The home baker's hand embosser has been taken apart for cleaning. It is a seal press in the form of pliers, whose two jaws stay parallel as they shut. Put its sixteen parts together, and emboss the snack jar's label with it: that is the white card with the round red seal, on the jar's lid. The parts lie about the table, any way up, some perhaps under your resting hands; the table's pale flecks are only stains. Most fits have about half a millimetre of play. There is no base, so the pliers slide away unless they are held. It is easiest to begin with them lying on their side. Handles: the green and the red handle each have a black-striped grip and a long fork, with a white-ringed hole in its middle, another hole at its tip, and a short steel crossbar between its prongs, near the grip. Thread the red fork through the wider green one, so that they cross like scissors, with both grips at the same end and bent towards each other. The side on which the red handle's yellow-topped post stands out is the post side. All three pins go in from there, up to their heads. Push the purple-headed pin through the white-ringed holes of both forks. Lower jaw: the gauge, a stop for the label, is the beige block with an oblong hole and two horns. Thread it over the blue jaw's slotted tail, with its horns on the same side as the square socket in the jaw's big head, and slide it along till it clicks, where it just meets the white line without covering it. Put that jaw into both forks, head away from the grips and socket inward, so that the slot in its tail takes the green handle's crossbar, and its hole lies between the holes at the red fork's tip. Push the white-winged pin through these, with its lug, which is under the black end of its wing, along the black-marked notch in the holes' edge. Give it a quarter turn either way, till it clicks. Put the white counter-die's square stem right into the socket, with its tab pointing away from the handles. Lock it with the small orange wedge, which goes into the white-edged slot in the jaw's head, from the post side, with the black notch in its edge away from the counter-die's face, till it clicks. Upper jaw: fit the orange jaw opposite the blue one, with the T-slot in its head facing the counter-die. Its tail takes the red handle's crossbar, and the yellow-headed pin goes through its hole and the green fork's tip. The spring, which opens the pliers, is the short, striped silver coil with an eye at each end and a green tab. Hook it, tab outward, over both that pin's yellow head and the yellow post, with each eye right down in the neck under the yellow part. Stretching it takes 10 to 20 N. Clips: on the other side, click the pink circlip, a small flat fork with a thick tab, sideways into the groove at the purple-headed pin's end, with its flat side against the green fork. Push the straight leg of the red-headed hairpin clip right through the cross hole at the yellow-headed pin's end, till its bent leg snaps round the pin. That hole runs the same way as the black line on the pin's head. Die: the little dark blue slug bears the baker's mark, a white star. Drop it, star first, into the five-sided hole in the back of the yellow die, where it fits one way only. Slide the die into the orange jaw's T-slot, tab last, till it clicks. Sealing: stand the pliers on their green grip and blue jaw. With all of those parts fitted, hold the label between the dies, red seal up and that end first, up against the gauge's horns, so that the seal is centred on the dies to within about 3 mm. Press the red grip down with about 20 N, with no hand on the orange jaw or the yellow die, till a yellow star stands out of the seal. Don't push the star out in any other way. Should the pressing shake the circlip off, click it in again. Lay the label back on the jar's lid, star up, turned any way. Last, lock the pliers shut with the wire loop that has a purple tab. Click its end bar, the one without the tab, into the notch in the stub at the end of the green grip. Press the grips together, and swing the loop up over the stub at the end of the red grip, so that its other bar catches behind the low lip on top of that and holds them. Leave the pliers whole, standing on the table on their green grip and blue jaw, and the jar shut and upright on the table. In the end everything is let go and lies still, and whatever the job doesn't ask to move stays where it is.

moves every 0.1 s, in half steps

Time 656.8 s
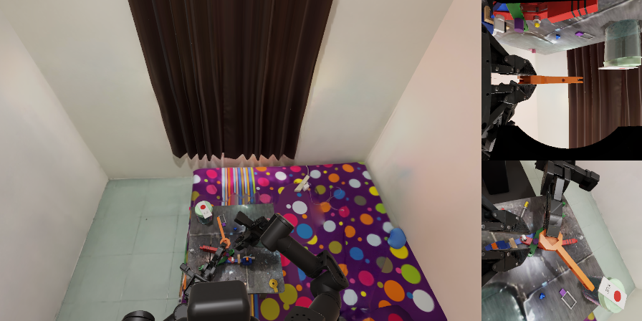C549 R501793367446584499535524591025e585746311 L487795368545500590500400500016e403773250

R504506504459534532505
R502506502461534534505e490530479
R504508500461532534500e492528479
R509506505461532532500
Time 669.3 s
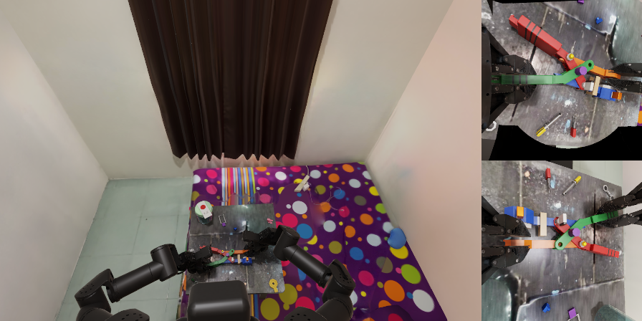C549 R513826370451587497494501600016e593744304 L469829352548586517532501405016e380747291

R494498501
R494498501
R494498501
R494498501
R496500500
R498500502
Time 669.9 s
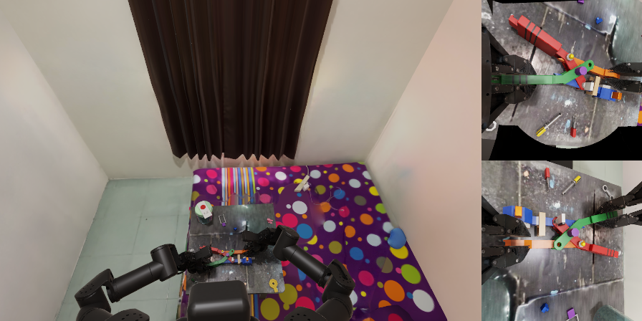C549 R512826370451587497494500600016e593744305 L469829352548586517532501405016e380747291

hold
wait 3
L500500500500500500514
L500500500500500500510
L500500500500500500508
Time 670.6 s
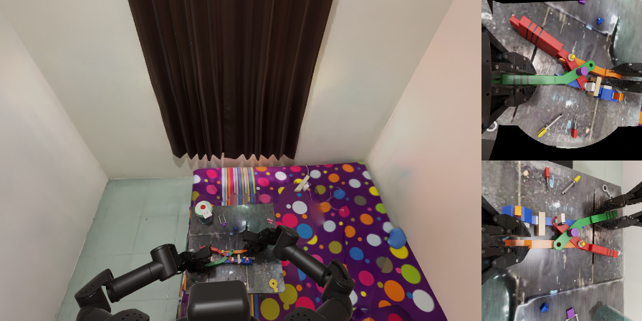C549 R512826371450587497494500600016e593744305 L468829352547586517533501406024e379747291

L504498500
L504498500
L504498500
hold
L489474495
L475448488
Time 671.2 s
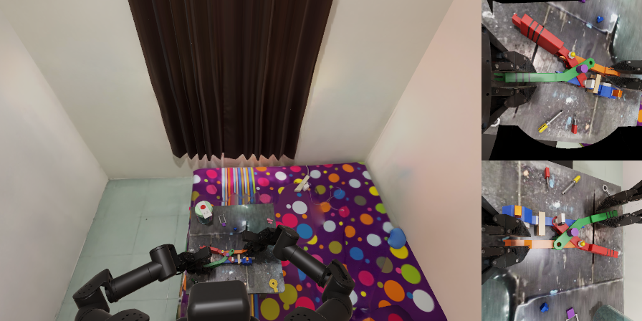C549 R512826371450587497494500600016e593744305 L467826350548586516532500405025e378745290

L480422484507492493500
L497410472511484487500
L523424440514472479500
L537440422519462470500
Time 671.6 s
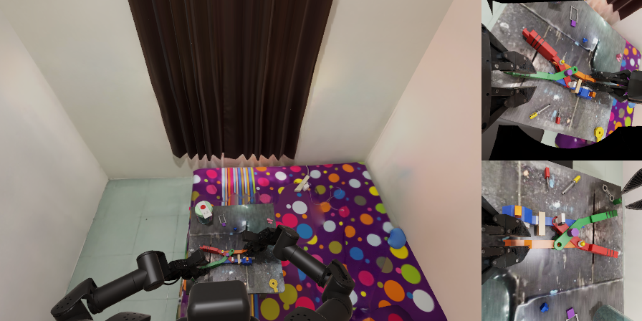C549 R512826371450587497494500600016e593744305 L469809343553577535549505413025e370740278

L545488399517460466506
L544528393515458466506e495514384
L537568400506470473500e517538404
L529588419500480480500
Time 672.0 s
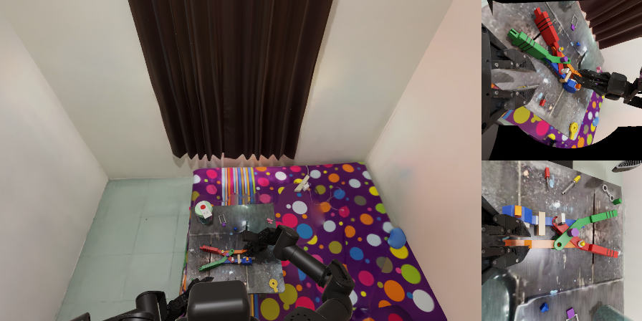C549 R512826371450587497494500600016e593744305 L477814328557559558570503429030e369743258

L510570455501486490500
L509550465497492494500
L505520487
L501508494
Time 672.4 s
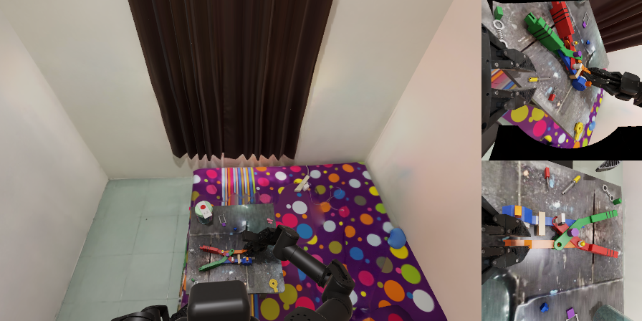C549 R512826371450587497494500600016e593744305 L478822323556557561574500433030e373748253

hold
hold
L505516510
L512532519
L516532523
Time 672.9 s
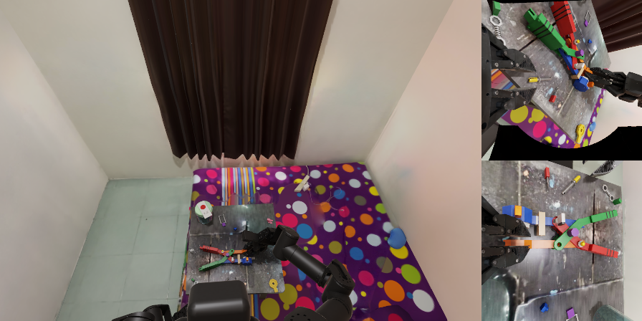C549 R512826371450587497494500600016e593744305 L480826325556557561574500433030e375751253

L518524522
L518518520
L516516519
L511510513
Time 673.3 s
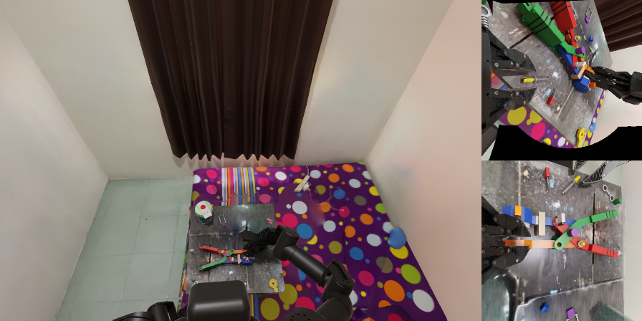C549 R512826371450587497494500600016e593744305 L483829329556556561574500433030e379756254

L507508509
L504504504500498500470
L502502502500498500470
L500500500500500500480
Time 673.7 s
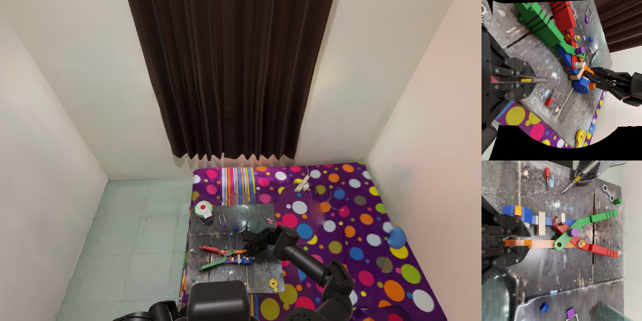C549 R512826371450587497494500600016e593744305 L484830330555556562575500433009e380757254

L500502498500500500492
L500500498500500500492
L500502498500500500492
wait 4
L500468500504502500492
L500436502508502499492
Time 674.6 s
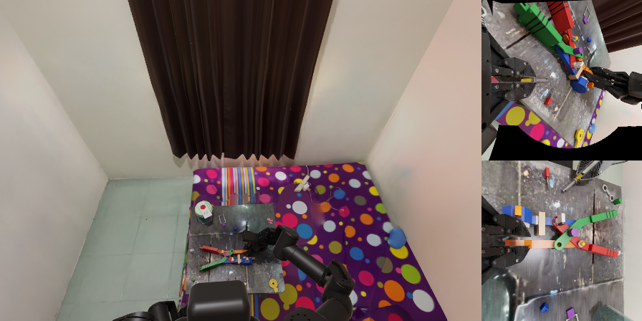C549 R512826371450587497494500600016e593744305 L484826329555555562574501433010e379756254

L505422510522506496492
L506428518534510495492
L505436514540510494492
L503436514544510494492
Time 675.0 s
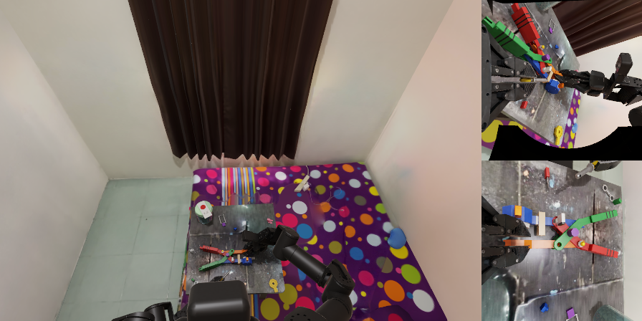C549 R512826371450587497494500600016e593744305 L486810333562534571570517431010e376753254

L503438516546512494492
L504438520548514496492
L502448522550516497492
L504456524550518497492e517522512
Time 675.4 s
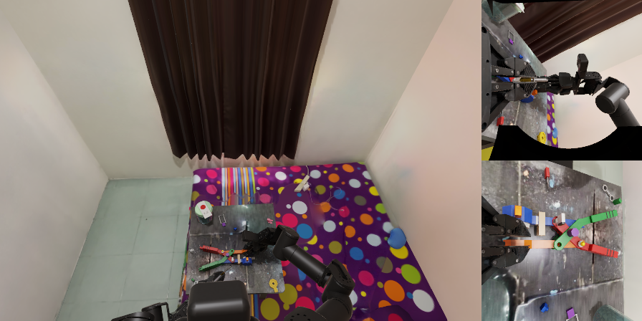C549 R512826371450587497494500600016e593744305 L487797336571506570563539433010e377754256

L504470526552520501492e524530522
L501472532554520501492
L499478536553522503492
L501478536555524507492
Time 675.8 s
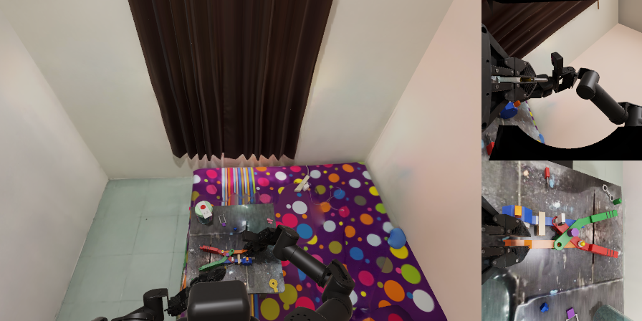C549 R512826371450587497494500600016e593744305 L489792339583482554551564443010e383759264

L501480536555524509492
L502484538555524509492
L504486538553526513492
L504488540554526515492
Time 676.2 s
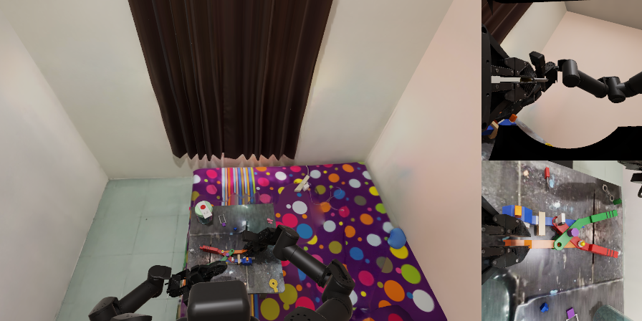C549 R512826371450587497494500600016e593744305 L490791342592474530537584461010e389762279

L504486540554524517492
L506488538552524519492
L505488534552524521492
L507492531550524523492
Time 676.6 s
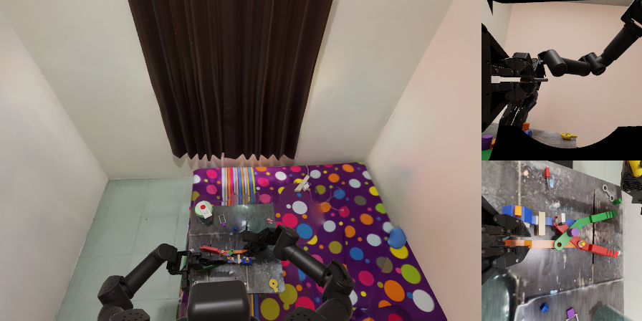C549 R512826371450587497494500600016e593744305 L491790348599484499516599495010e394757297

L507494530551524525492
L509496529551522529492
L509494527549520532492
L508496525549520532492
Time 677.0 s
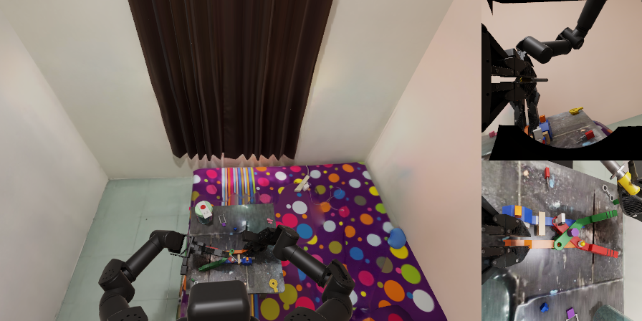C549 R512826371450587497494500600016e593744305 L492792353598510482496595530010e394749307

L504500526549518534492
L506502526547516534492
L506502526548514536492e498472520
L506504524548512538492
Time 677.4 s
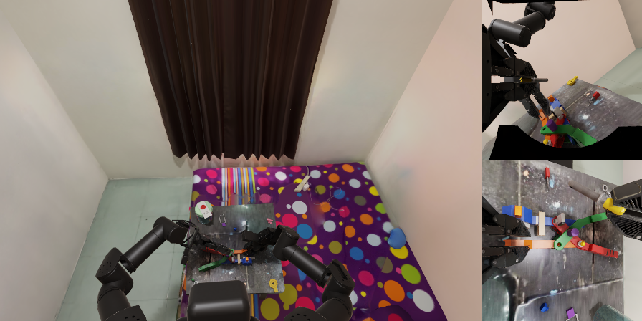C549 R512826371450587497494500600016e593744305 L493795358588543481476575561010e393742311

L508502523545510534492
L506506524543508534492
L503502512524506520492
L504492500506504503492
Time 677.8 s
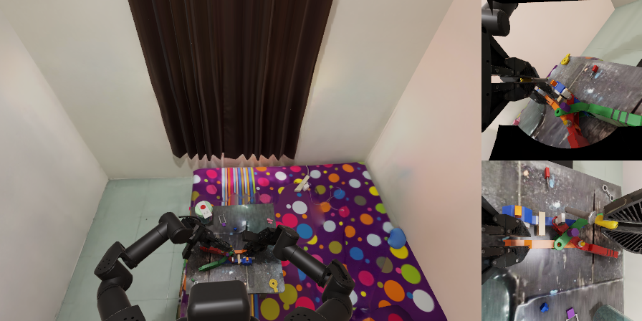C549 R512826371450587497494500600016e593744305 L494796362578562489467554578010e393739314

hold
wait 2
L501506510515500515492
L502516518531502529492
L509512515535504531492
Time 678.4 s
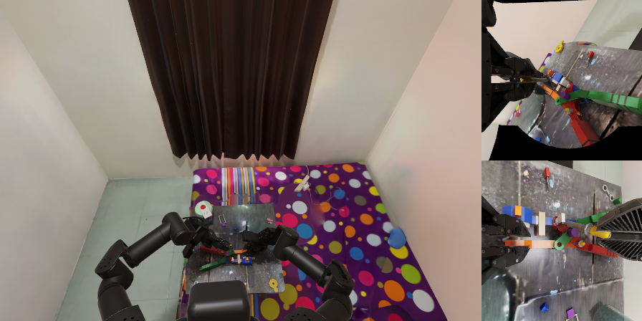C549 R512826371450587497494500600016e593744305 L494799365568574499460537584010e395738315

L511514513533502531492
L509516511531500527492
L509514509526502524492
L505526508520502520492
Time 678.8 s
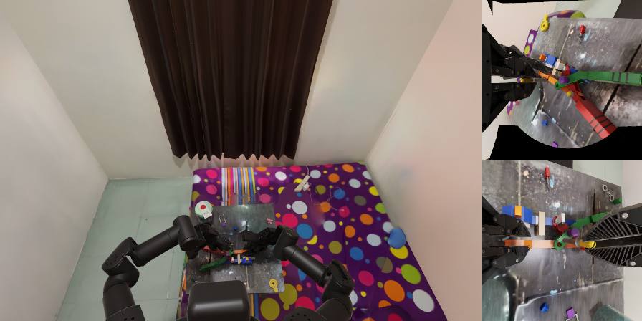C549 R512826371450587497494500600016e593744305 L494803368551584516455510589010e399739317

L507534505518502516492
L504530502511500511492
L506522495507502505492
L504510500
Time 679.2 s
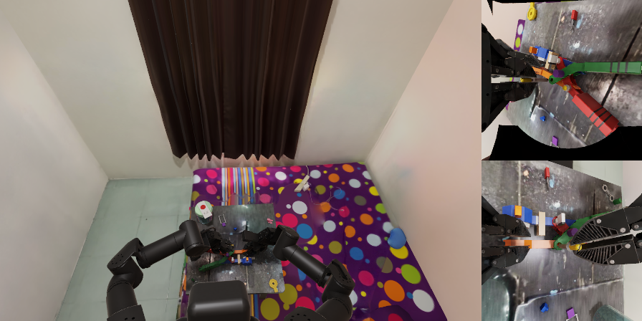C549 R512826371450587497494500600016e593744305 L495809369545586523456499590010e402741318

L504502498
L502500500
hold
L500506498496500504492
L500512498495500509492
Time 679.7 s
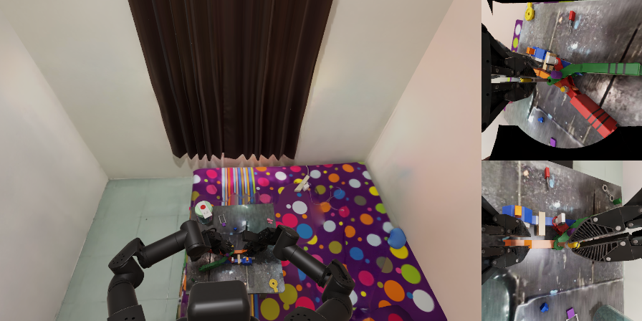C549 R512826371450587497494500600016e593744305 L495810369543587522456500590010e403741318

L502506502497500506492
L500506502
L500510502
L500512500e496490504
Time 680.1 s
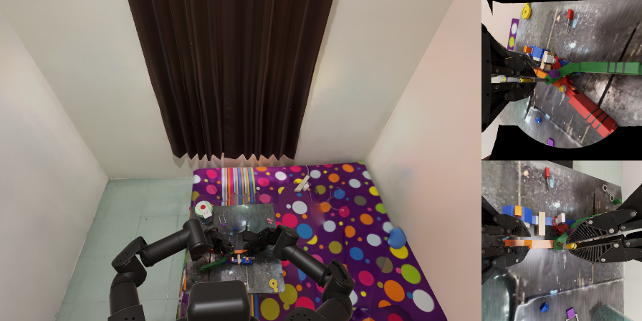C549 R512826371450587497494500600016e593744305 L495811369542588521456499590010e405741319

L500506498e496490504
L496500502
hold
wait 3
L498506502
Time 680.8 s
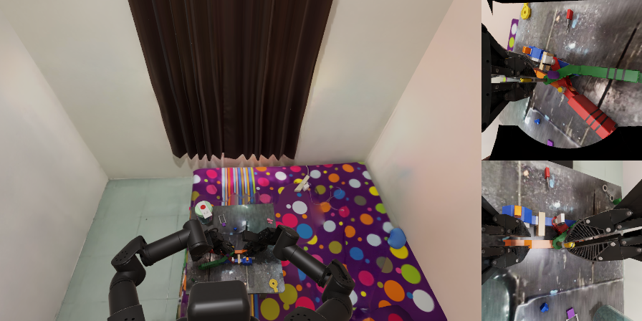C549 R512826371450587497494500600016e593744305 L495812369542588521456500590010e404740320

L500512500
L500516500
L500518498
L500512498
